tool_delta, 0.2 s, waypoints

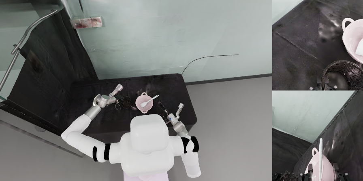R 206 1177 597, -49 10 87, 48 86 17, 42. L -140 1149 651, 50 69 52, 72 0 -69, 5. Camera 1271, -1 84 53, 100 1 0

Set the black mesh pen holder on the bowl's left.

R500500500500500500501 L486504505500499500495
